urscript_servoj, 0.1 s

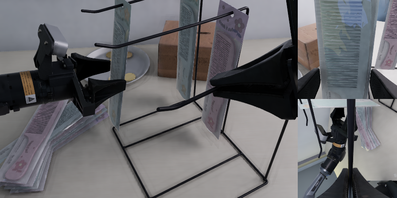R joints 7 51 -38 60 48 29, 197 -105 283, 43 78 -46, -43 -27 -86, 4. L joints -14 111 -46 59 -60 -27, 379 48 153, 47 -86 -21, -88 -48 0, 61. Camera 5 -34 450, 72 3 -69, 0 -100 -4
servoj([0.1243, 0.8837, -0.6630, 1.0553, 0.8392, 0.5014]) # right
rq_move(244) # right
servoj([-0.2518, 1.9370, -0.8084, 1.0213, -1.0398, -0.4694]) # left
rq_move(100) # left

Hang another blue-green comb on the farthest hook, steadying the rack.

rq_move(255) # right
servoj([-0.3270, 2.0194, -0.8954, 0.9210, -1.0701, -0.4331]) # left
rq_move(115) # left
